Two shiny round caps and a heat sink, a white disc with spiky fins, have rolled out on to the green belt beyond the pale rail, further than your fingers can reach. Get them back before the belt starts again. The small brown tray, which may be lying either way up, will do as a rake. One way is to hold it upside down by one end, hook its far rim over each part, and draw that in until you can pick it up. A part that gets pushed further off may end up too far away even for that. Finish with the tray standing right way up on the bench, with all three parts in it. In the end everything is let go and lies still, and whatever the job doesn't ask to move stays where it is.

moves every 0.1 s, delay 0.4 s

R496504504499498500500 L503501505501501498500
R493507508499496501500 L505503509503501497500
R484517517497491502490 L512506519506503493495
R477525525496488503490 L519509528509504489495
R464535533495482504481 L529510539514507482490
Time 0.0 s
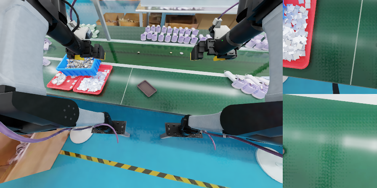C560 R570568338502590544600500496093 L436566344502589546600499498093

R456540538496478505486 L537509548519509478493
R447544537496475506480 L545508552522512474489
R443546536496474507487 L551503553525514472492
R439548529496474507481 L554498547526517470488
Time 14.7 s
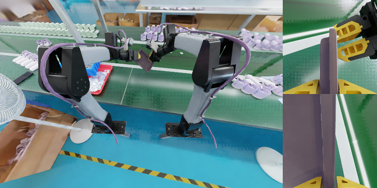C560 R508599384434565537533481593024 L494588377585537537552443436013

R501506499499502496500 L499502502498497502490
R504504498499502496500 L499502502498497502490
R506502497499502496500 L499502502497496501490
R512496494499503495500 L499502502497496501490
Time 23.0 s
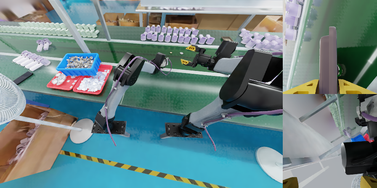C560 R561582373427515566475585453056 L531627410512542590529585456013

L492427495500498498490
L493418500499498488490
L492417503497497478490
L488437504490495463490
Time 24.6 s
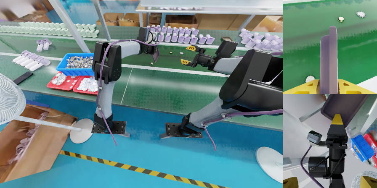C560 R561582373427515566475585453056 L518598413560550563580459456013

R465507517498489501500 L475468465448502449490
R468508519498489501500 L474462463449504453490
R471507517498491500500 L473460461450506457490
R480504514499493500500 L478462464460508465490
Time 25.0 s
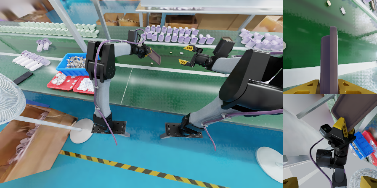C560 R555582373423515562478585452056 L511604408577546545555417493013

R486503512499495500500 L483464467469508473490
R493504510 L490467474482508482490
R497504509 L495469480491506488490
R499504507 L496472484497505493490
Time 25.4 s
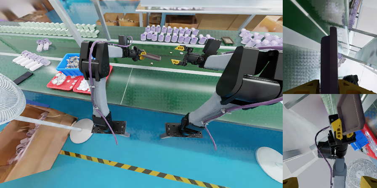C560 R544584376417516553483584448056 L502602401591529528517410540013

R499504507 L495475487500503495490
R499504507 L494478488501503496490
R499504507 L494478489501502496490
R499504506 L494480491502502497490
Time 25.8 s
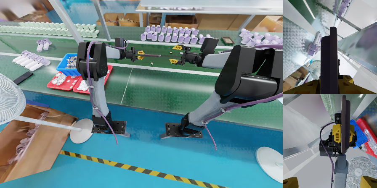C560 R543584377416516551484584448056 L501599397596521520507416554013

R499504502 L496487495
R499503500 L498497498
R499502500 L500504499
L500506500
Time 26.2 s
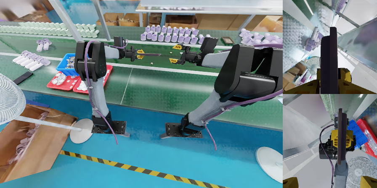C560 R543584379415516551485584448056 L500595395596518519506416554013

L500505501
L500504501
L500504501
L500504501
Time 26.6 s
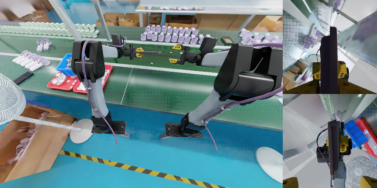C560 R543585379415516550485583447056 L500593394597517518505415552013

L500504501
L500504501
L500504501
L500503501
L500503501
L500503501
L500503501
L500503501
L500503501
L500503501
R495500502501498500500 L500503501
R490501504501497500500 L500503501
R478502509501493500500 L500503501
R468503512501490500500 L500503501
R463503513502489499500 L500503501
R463504511501489499500 L500503501
R469505509500491500500 L500503501
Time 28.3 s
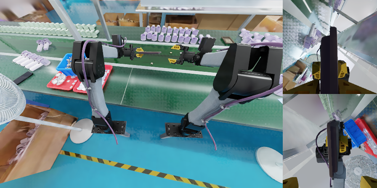C560 R538586381413517546487583446056 L500593394597517518505415552013

R473505508500492500500 L500502500
R479506505499494500494 L500502500
R482504504500495500494
R488503502500497500495
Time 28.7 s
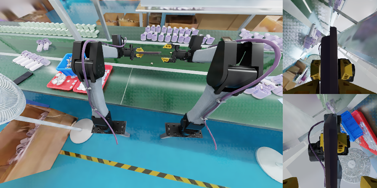C560 R527587385408516537494584447056 L500593394597517518505415552013

R492503502
R497502501
R499501502
hold
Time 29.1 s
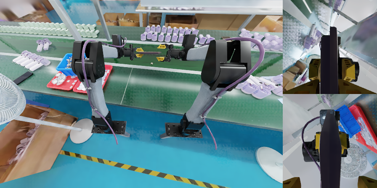C560 R520588386406516531497584446050 L500593395597517518505415553013

hold
R500500501500500500460
R500501501500500500460
R500500501500500500471
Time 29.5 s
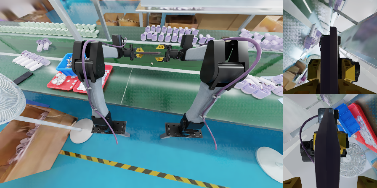C560 R519588386406517530498584446050 L500593395597517518505415553013

R501500501500500500487
R501499501500500500488
R501499501500500500488
hold
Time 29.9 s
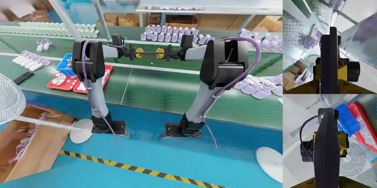C560 R519589386406517530498584446013 L500593395597518518505415553013

hold
hold
hold
hold
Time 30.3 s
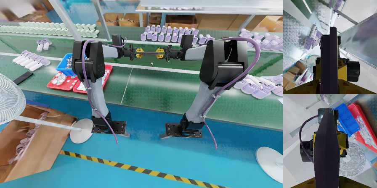C560 R519589386406517530498584446013 L500593395597518519505415553013

L501500499500500500521
L501499499500500500521
L500500500500500500518
hold
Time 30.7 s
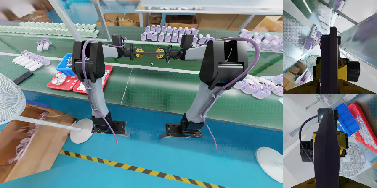C560 R519589386406517530498584446013 L500593395597518519505415553013

R500502499
R500502499
R500502499 L497499499
R500502499 L493498498
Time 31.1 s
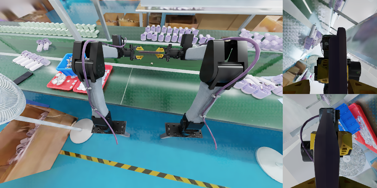C560 R519588387406517530498585447013 L500593395597518519505415553033

R499502499 L483496496
R499502499 L473495494
R502502499 L462489490509500502500
R506502499501501499490 L455483487516501504500
R511503504508502496490 L451475481529501508500
R516504509514504492490 L451467477540501511500
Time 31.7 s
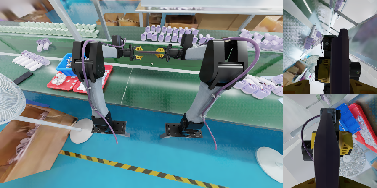C560 R518588387406517529498584446013 L495594395597518519505416554033

R521508518524505484490 L456459471554503516500
R523512527531507478490 L460456466562505519500
R526516538540508469490 L462459464566507523500
R528521544545509462490 L462464463567507526500
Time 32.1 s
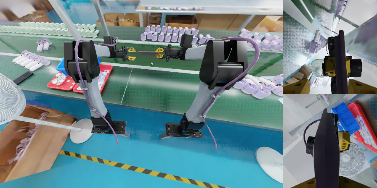C560 R519588387406517530499587450013 L481594393594521525510409540033

R531523547548508456490 L465469461567507528500
R534524547549508452490 L468472458566507530500
R537522547548506448490 L472473457565508532500
R540521547547505444490 L474473458564508534500
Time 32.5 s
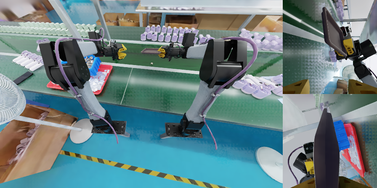C560 R525592395412524542518597482013 L466582386591523536530406484033

R543519546545503441490 L479478460558507533500
R545518544542502438490 L484482463551507531500
R548517541538501436490 L491486470539506525500
R549516539535500434490 L495489477530505519500
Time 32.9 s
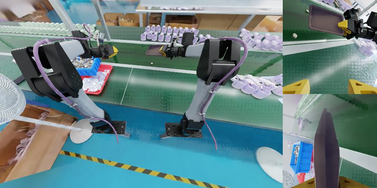C560 R533600410430537561562573527013 L454575374585524547553451431033

R551515536530499432490 L499493483518504512500
R553514533527498430490 L500494487511502508500
R554512530522497429490 L502493490506501505500
R555512528518497427490 L502493491504501503500
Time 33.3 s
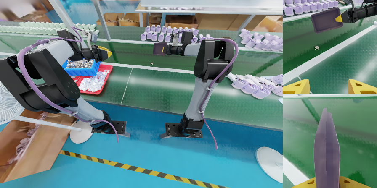C560 R542605420449543575586523545013 L450571367582524553556490418033

R555510525514497428490 L502493491503500502500
R555510523510497428490 L502492491503500502500
R552510522507499435490 L501493493
R549510523505500442490 L501496495
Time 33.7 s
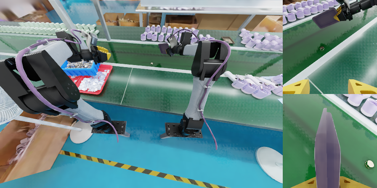C560 R556611430477548585572450548013 L450572366581525553555499416033

R542510526504501454490 L500500498
R537509529505502463490
R529507532507503475490
R524506533508503484490
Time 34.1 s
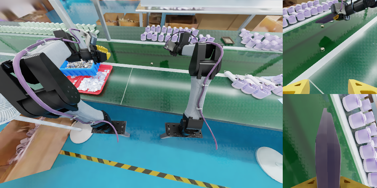C560 R566615436496548588534418546013 L450569364581524553554503416033

R520502531508503490490
R518499528508504493490
R516495520507504494490
R515496514506504495490
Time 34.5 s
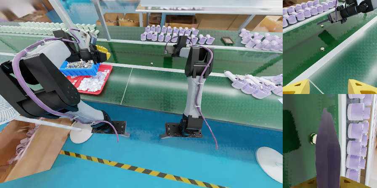C560 R572623445506546589510411545013 L450570364581525553554502416033

R514497507503504496490
R514496505503505497490
R514495503503505497490
R513495503502505497490
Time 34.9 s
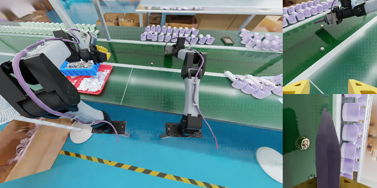C560 R573624452507540591507409540013 L450570364581525553555502416033

R513495503502504497490
R513495503502504497490
R511498501502504497490
R508500500501503498490
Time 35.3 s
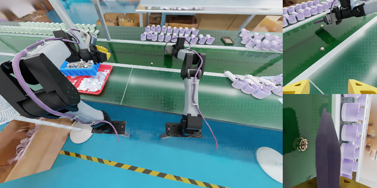C560 R574624452508540591506408539013 L450570364581525553555502416033

R504501500
hold
hold
hold
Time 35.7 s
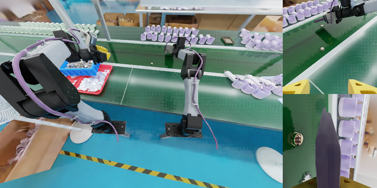C560 R577623453512539591506408538013 L450570364581525553555502416033

hold
hold
hold
R499503500
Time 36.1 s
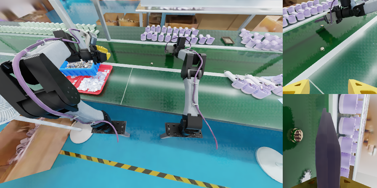C560 R577623453512538592505407538013 L450570364581525553555502416033

R499503499
R499503499
R499503499
R499503499
